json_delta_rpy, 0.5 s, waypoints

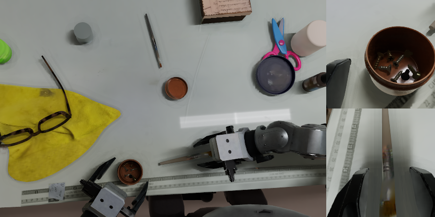R 148 63 11, -18 73 -66, 98 17 -9, 35. L 110 213 14, 70 -54 -48, -61 -79 0, 77. Camera 150 200 698, 14 -8 -99, 0 -100 9

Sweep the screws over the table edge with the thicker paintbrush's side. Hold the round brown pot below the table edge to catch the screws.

{"right": {"position": {"x": 10.7, "y": -6.7, "z": 43.0}, "rotation": {"roll": -0.1, "pitch": 0.0, "yaw": 0.1}, "grip": 0.45}, "left": {"position": {"x": -23.5, "y": 17.5, "z": 42.8}, "rotation": {"roll": 0.0, "pitch": -0.3, "yaw": 0.2}}}
